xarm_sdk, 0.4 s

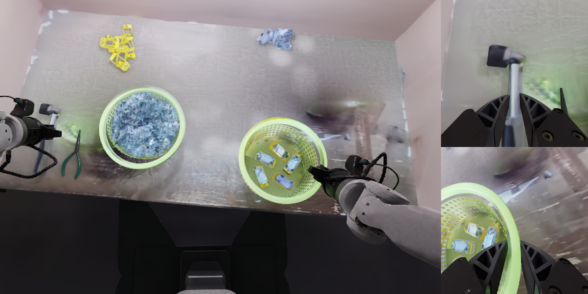R 306 -303 65, 49 6 -87, -37 -89 -27, 15. L 437 441 22, 34 -2 -94, -8 -100 0, 21. Camera 150 1 869, 27 -5 -96, -1 -100 4
right.set_servo_cartesian([306.4, -303.1, 64.8, -163.1, -24.2, -29.8])
right.set_gripper_position(141)
left.set_servo_cartesian([437.0, 441.1, 21.6, -179.8, -20.0, -4.5])
left.set_gripper_position(203)

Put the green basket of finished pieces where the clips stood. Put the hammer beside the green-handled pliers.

right.set_servo_cartesian([303.1, -303.1, 60.8, -163.4, -23.8, -29.5])
right.set_gripper_position(0)
left.set_servo_cartesian([436.3, 442.1, 19.4, -179.7, -20.0, -4.7])
left.set_gripper_position(0)
